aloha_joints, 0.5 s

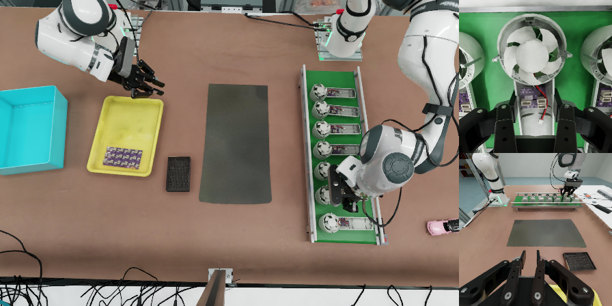R joints 21 -14 3 -150 70 135 -119, 387 -214 238, 1 75 -66, 100 -2 0, 29. L joints 3 43 -14 -84 13 126 75, 711 419 92, 0 2 -100, -100 3 0, 43. Camera 885 23 1039, -32 0 -95, -2 100 1
[0.052, 0.744, -0.244, -1.470, 0.234, 2.195, 1.306, 0.48, 0.364, -0.236, 0.050, -2.611, 1.218, 2.352, -2.073, 0.33]

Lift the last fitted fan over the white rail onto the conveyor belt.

[0.051, 0.722, -0.236, -1.496, 0.210, 2.197, 1.323, 0.03, 0.364, -0.236, 0.050, -2.611, 1.218, 2.352, -2.073, 0.33]
